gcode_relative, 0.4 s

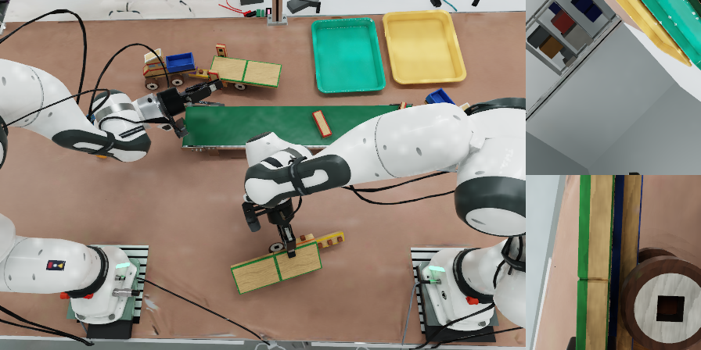R 49 -37 105, -74 -22 -64, 60 23 -77, 17. L 513 171 250, 42 -91 0, 64 29 -71, 43. Camera -22 4 1024, 31 4 -95, 1 -100 -4

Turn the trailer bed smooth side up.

T1 G91 G1 X14.8 Y3.5 Z-5.4 A-2.7 B9.3 C-0.1 S0.0
T2 G91 G1 X0.0 Y0.0 Z0.0 A0.0 B0.0 C0.0 S43.2
